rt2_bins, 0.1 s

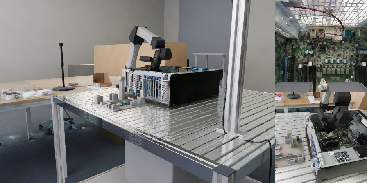R 350 132 85, 21 -37 -91, -85 -53 2, 0. Camera 1677 -135 283, -98 12 -18, 12 99 0

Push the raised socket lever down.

0 128 127 127 128 128 128 255
